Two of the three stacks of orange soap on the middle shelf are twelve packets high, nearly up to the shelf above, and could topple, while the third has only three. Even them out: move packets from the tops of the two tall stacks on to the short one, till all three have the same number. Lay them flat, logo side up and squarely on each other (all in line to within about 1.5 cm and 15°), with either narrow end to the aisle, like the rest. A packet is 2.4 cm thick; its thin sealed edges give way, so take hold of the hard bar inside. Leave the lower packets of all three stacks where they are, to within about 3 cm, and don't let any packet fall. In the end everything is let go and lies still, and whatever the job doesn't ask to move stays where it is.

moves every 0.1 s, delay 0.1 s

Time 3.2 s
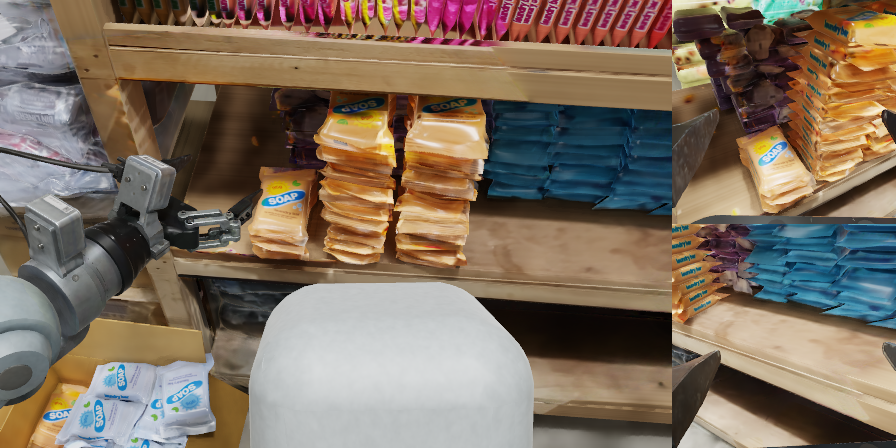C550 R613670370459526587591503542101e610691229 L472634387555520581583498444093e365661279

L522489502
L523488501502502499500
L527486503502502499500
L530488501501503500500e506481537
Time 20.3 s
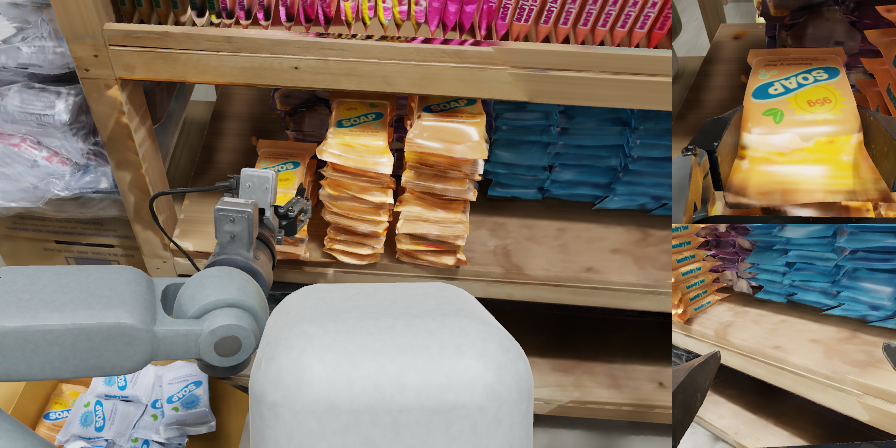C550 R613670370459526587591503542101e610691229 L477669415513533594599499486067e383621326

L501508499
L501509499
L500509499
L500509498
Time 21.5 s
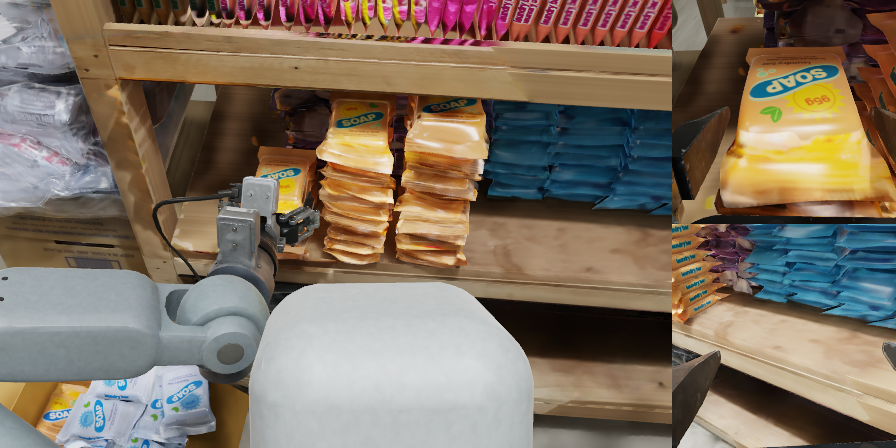C550 R613670370459526587591503542101e610691229 L477672415514533593599499486087e384620327

hold
hold
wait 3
L499489494
L499478489500501500500
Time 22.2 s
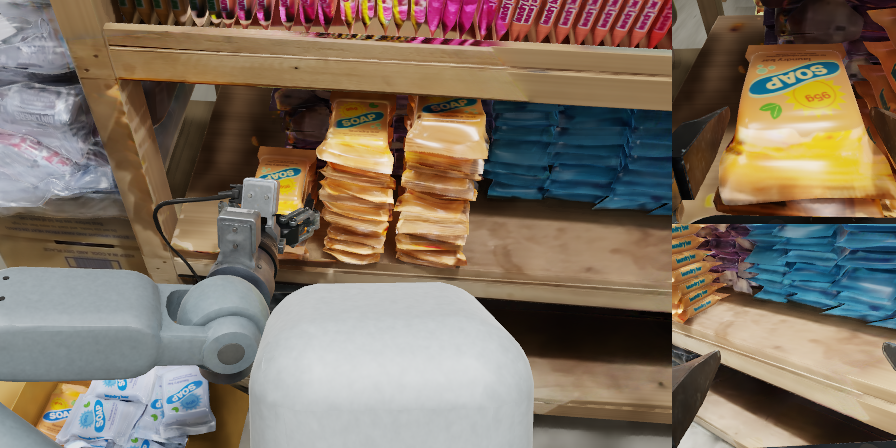C550 R613670370459526587591503542101e610691229 L477672414513535593599499487087e383619325

L504461478500502500500
L507452470499502500500
L517447469502503500500
L524450471504504499500
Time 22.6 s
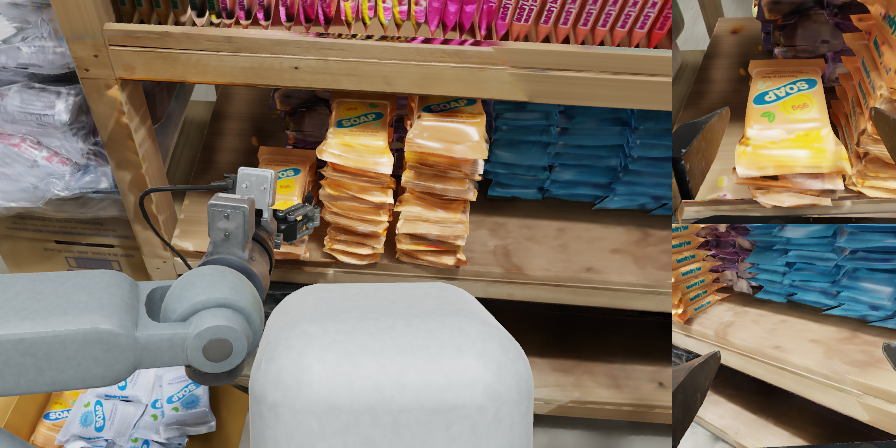C550 R613670370459526587591503542101e610691229 L480657403515537592599498484087e384614318

L533451481504503500494
L537449491504501500495
L537457505503500499500
L534466513
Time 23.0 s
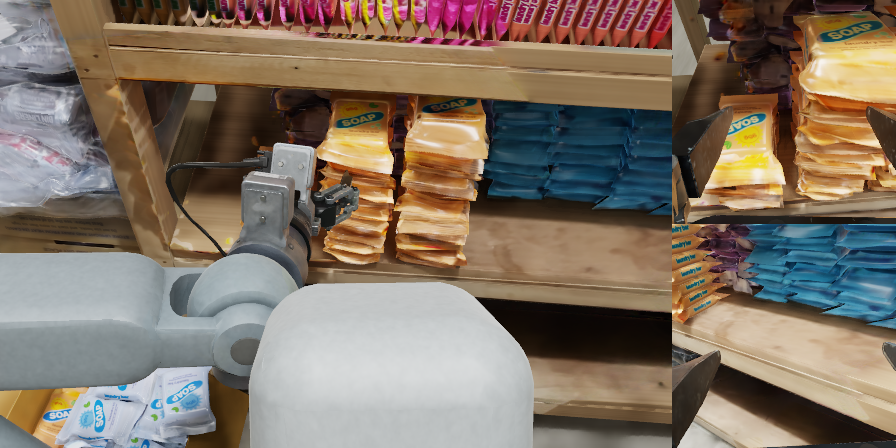C550 R613670370459526587591503542101e610691229 L494640399518534592598499482083e392603318

L523483514
L514494512
L508500509e510500515
L506501507e508502514
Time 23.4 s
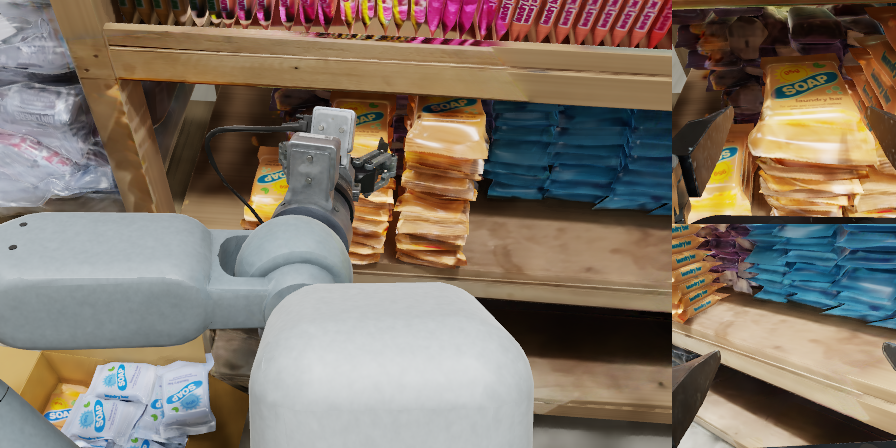C550 R613670370459526587591503542101e610691229 L501636404517533593598498482083e400597323

L506501505
L505500504500499500500
L504500504
L504500504
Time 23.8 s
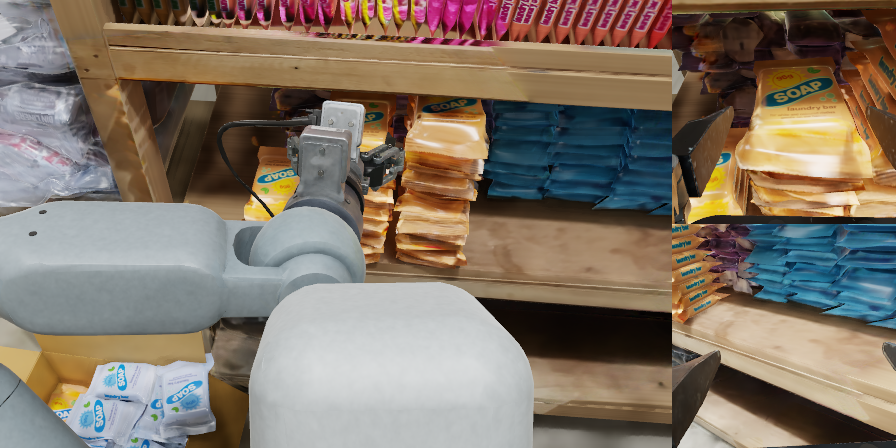C550 R613670370459526587591503542101e610691229 L503636405517533593598498483083e403597326

L504500504
L503501503e503503508
L501501502e500504507
hold
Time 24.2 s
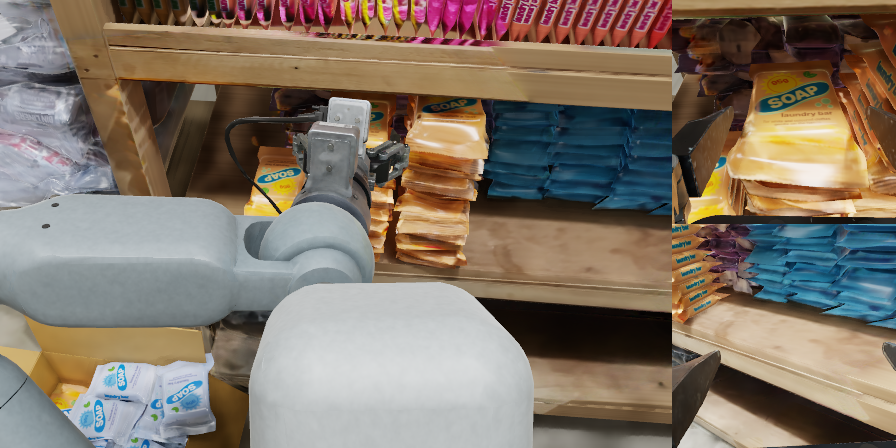C550 R613670370459526587591503542101e610691229 L504636407517534593599498483083e404597328

hold
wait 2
L500507504
L501514508
L500519508
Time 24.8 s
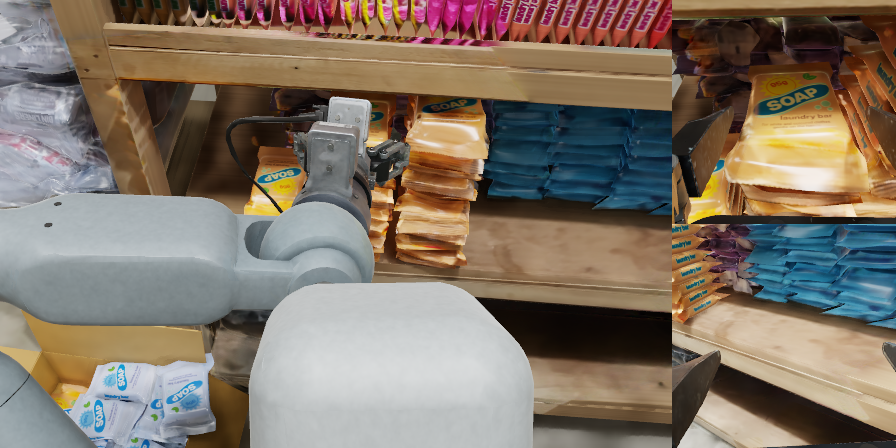C550 R613670370459526587591503542101e610691229 L504638408517533593599498483083e404598329

L500516506500501501500
L500512505
L500511503
L500507502
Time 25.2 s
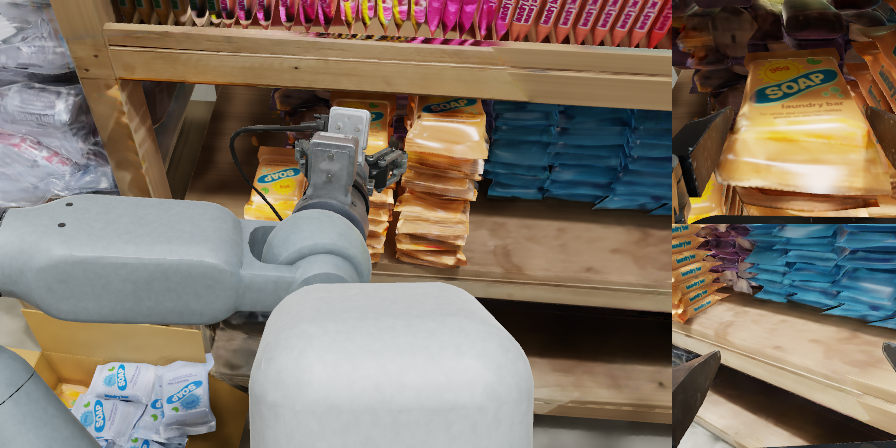C550 R613670370459526587591503542101e610691229 L504642411517532593598498483083e405599332

L501504500500500500467
L501502500500500500467
L500502500499500500476
L500502500499500500483
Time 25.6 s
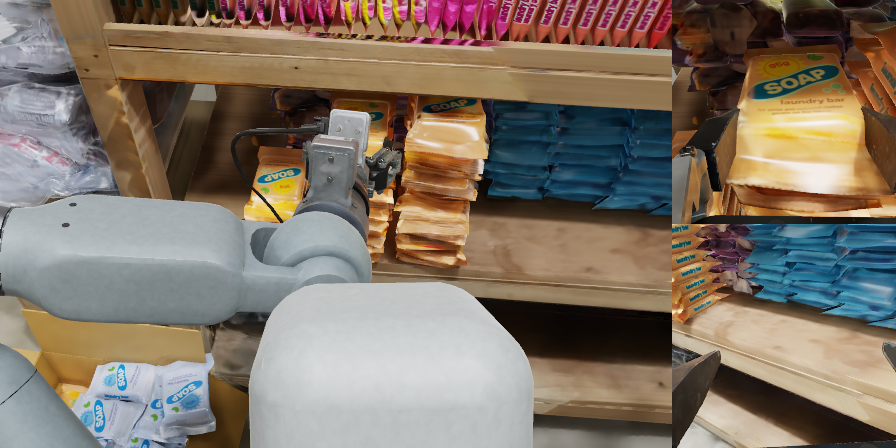C550 R613670370459526587591503542101e610691229 L504643411517532593598498482068e405599332

L500502500500500500483
L500502500500500500483
L500496500
L500489499
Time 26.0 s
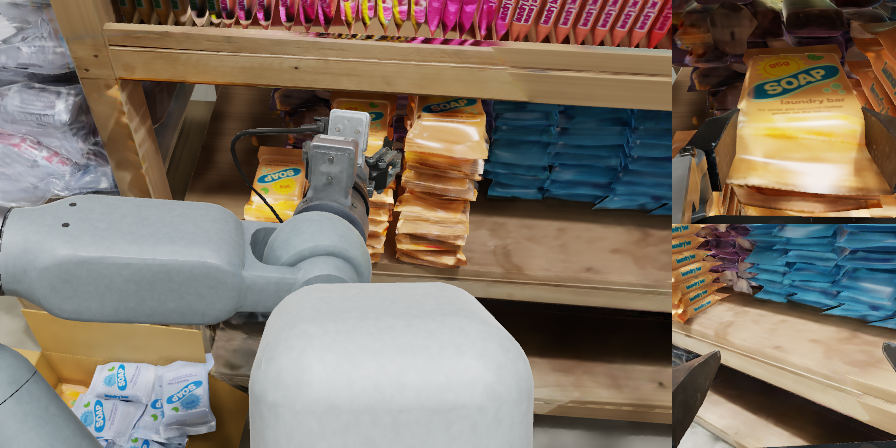C550 R613670370459526587591503542101e610691229 L504643411517533593598498483068e405599332

L500490499
L500491500
L500495501
L501495500
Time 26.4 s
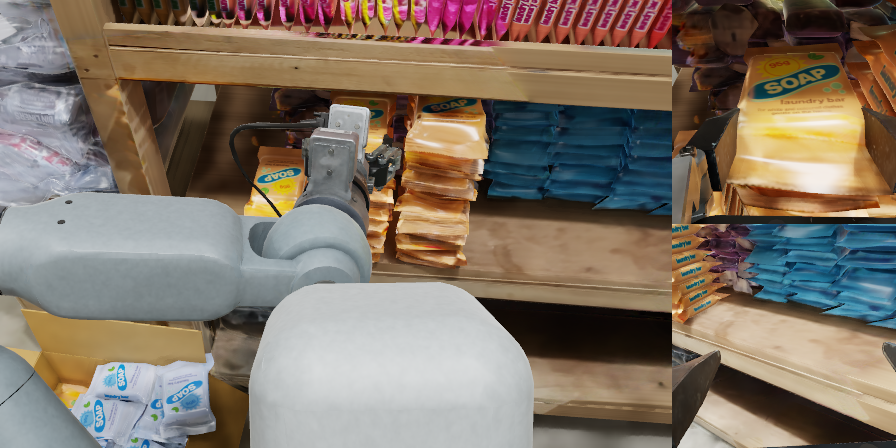C550 R613670370459526587591503542101e610691229 L504641411517534593598498483068e405599331

L501495500
L501495500
L500496500
L500497500
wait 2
